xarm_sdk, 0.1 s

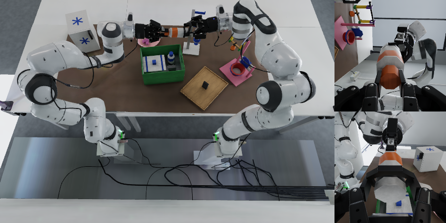R 446 -82 441, -11 98 -15, 99 12 1, 61. L 432 26 433, 5 -99 -11, 3 -11 99, 29. Camera -310 20 1193, 36 -1 -93, 1 -100 1
right.set_servo_cartesian([446.1, -82.3, 441.2, 174.9, -81.2, 101.8])
right.set_gripper_position(589)
left.set_servo_cartesian([432.3, 26.0, 433.3, 96.2, 1.4, 2.9])
left.set_gripper_position(280)

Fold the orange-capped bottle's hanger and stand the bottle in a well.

right.set_servo_cartesian([449.5, -82.0, 448.0, 180.8, -68.1, 93.7])
right.set_gripper_position(208)
left.set_servo_cartesian([441.5, 17.3, 454.8, 106.7, 0.4, 4.0])
left.set_gripper_position(0)
